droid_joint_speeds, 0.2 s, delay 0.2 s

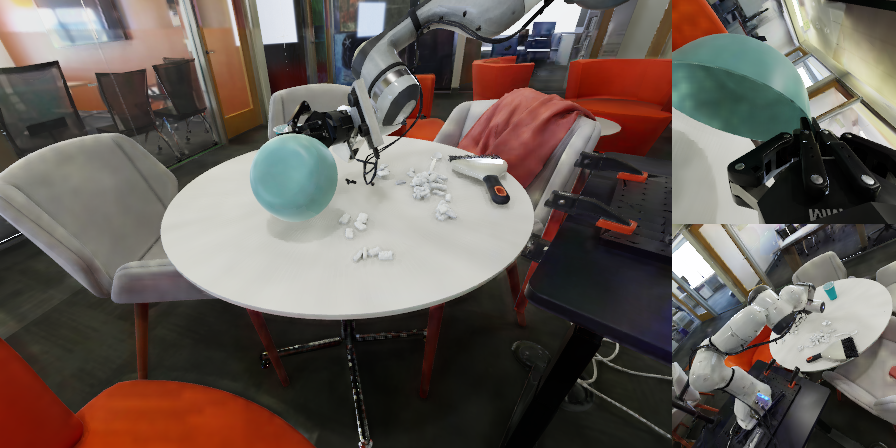R joints -37 80 50 -88 51 123 -23, 658 272 180, 8 99 6, 49 -9 87, 5. Camera 175 616 347, 60 -59 -54, -73 -68 -6

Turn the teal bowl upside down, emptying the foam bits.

[0.08, 0.03, -0.07, 0.11, 0.08, -0.05, -0.03, 1.00]
